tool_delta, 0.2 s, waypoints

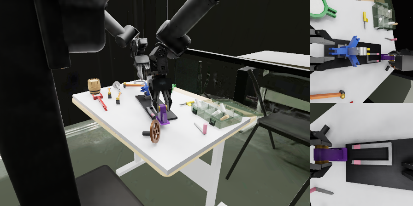R 27 330 710, 8 97 -25, 95 0 32, 36. L -54 294 1043, 23 73 -65, -94 0 -33, 29. Camera 402, 0 40 92, 100 0 0

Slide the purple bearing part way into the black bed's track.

R508502506500500500464 L500500501500500500501
